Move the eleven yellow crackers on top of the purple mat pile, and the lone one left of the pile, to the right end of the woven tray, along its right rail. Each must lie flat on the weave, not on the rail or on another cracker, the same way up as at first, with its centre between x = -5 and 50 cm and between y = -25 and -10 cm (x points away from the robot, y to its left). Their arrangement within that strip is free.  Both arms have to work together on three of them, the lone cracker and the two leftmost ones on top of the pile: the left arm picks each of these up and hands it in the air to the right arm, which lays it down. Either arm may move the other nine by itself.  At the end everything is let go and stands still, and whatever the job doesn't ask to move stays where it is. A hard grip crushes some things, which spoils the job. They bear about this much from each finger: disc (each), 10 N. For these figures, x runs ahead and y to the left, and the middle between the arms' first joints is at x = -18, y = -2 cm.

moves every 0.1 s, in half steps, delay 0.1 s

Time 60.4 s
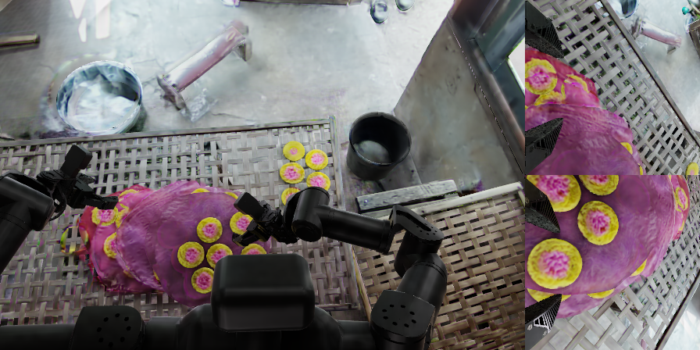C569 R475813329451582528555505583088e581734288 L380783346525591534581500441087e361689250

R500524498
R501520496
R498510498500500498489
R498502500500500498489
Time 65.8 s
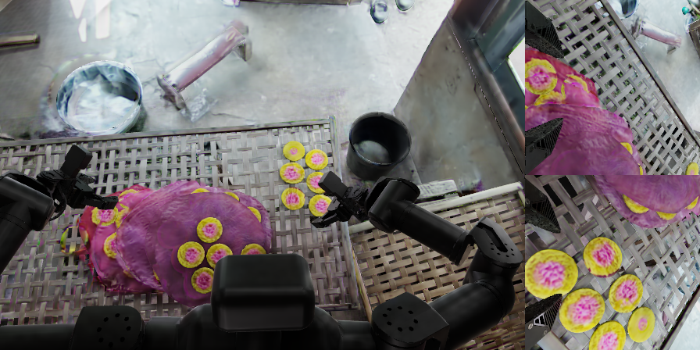C569 R530813341455586525556506582088e608716276 L380783346525591534581500441087e361689250

R372436480501518504500
R361450472499522504500
R358460467497526504500
R354470464497528506500
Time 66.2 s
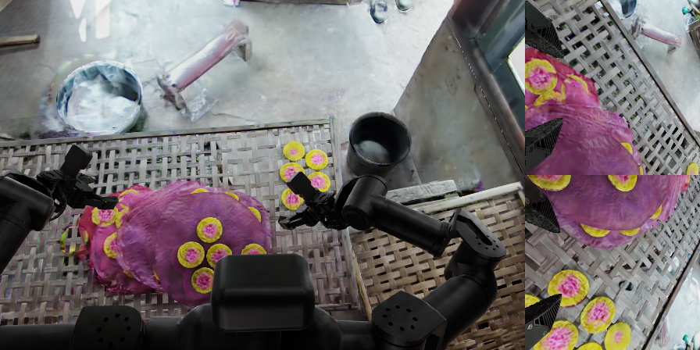C569 R506803338460586533571506570088e599723282 L380783346525591534581500441087e361689250

R354478462497528508500
R353486460497530508500
R353492460497530506500
R349500455495528505500
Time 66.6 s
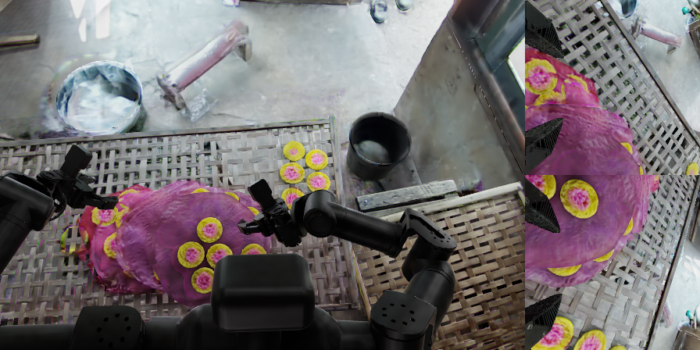C569 R479800333467585542586508551088e579737285 L380783346525591534581500441087e361689250

R352508454495528505500
R371518459495526505500
R389528460495522505500
R433534474497520504500e430518484
